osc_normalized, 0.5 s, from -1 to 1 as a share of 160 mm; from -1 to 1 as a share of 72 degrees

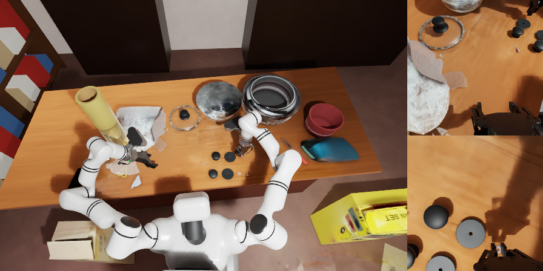R 412 -227 28, 1 0 -100, 49 -87 0, 14. L 359 221 102, 24 -35 -90, -82 -58 0, 61. Camera -109 -41 1102, 51 1 -86, -3 -100 -2

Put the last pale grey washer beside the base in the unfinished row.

[-0.001, -0.002, -0.058, -0.004, 0.006, 0.000, 0.22, 0.000, 0.000, 0.000, 0.000, 0.000, 0.000, -0.99]
